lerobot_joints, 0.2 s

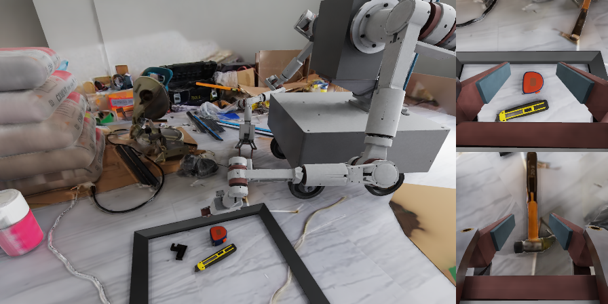R joints 121 -72 -137 -78 56 66 -46, 385 -56 97, 9 51 -85, 98 -18 0, 56. L joints -103 -66 102 -78 -63 75 76, 546 379 136, 16 -60 -79, -97 -24 -1, 72. Camera 551 992 733, -6 -87 -49, -100 6 0
{"right_j1.pos": 121.0, "right_j2.pos": -72.3, "right_j3.pos": -137.4, "right_j4.pos": -78.0, "right_j5.pos": 55.9, "right_j6.pos": 66.0, "right_j7.pos": -45.8, "right_grip.pos": 72, "left_j1.pos": -103.1, "left_j2.pos": -65.6, "left_j3.pos": 102.4, "left_j4.pos": -77.7, "left_j5.pos": -63.1, "left_j6.pos": 74.8, "left_j7.pos": 76.5, "left_grip.pos": 92}

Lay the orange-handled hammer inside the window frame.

{"right_j1.pos": 120.9, "right_j2.pos": -72.3, "right_j3.pos": -137.4, "right_j4.pos": -77.8, "right_j5.pos": 55.9, "right_j6.pos": 65.8, "right_j7.pos": -45.9, "right_grip.pos": 74, "left_j1.pos": -103.1, "left_j2.pos": -65.6, "left_j3.pos": 102.4, "left_j4.pos": -77.7, "left_j5.pos": -63.1, "left_j6.pos": 74.8, "left_j7.pos": 76.5, "left_grip.pos": 90}
